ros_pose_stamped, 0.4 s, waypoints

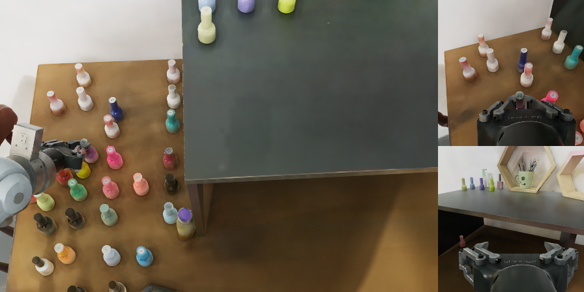R 297 -469 299, 89 36 -28, 38 -93 1, 102. L 592 246 61, 64 -24 -73, -35 -94 0, 16. Camera 92 -15 986, 46 -2 -89, -5 -100 0
right_pose: {position: {x: 0.2970, y: -0.4693, z: 0.2988}, orientation: {x: -0.785, y: -0.157, z: -0.589, w: 0.110}}
right_gripper: {position: 0.1018}
left_pose: {position: {x: 0.5922, y: 0.2458, z: 0.0613}, orientation: {x: 0.915, y: -0.163, z: 0.364, w: 0.067}}
left_gripper: {position: 0.0159}

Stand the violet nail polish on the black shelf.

left_pose: {position: {x: 0.5923, y: 0.2048, z: 0.2023}, orientation: {x: 0.901, y: -0.183, z: 0.385, w: 0.079}}
left_gripper: {position: 0.0000}
